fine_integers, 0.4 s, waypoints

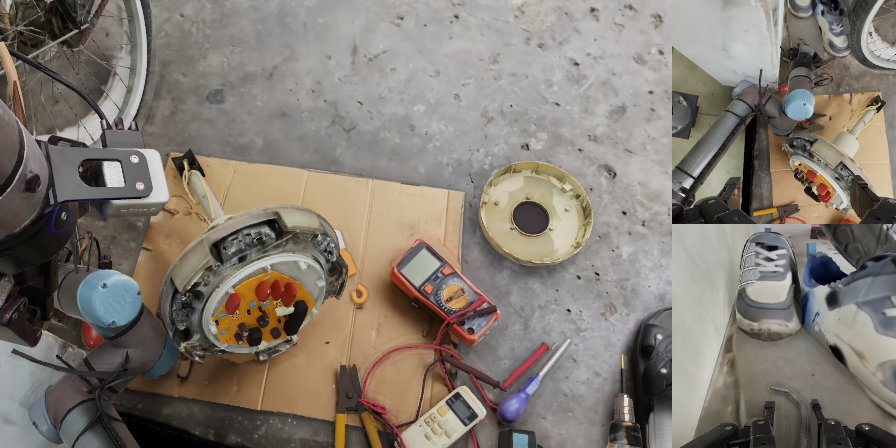R 425 630 18, -3 80 -61, 100 4 0, 31. L 410 281 533, 2 9 -100, 98 18 4, 88. Camera 338 9 1035, 36 16 -92, 40 -92 0
42542,63036,1838,-16361,-16932,-8098,3055,40963,28076,53340,-19835,-23793,-1248,8758

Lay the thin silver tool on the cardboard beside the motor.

42538,63106,1519,-16357,-16932,-8107,3106,40959,28070,53344,-19835,-23792,-1248,8725
